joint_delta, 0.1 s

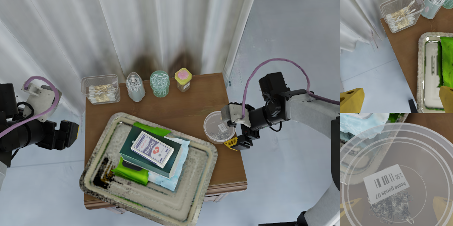R joints 7 107 57 -32 -48 -80, 307 -150 44, 0 75 -66, 100 0 0, 76. L joints 5 71 65 -55 13 22, 298 300 201, 50 -18 -85, -34 -94 0, 85. Camera 16 26 847, 41 -1 -91, -7 -100 -2

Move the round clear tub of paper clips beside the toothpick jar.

R500500503502490502495
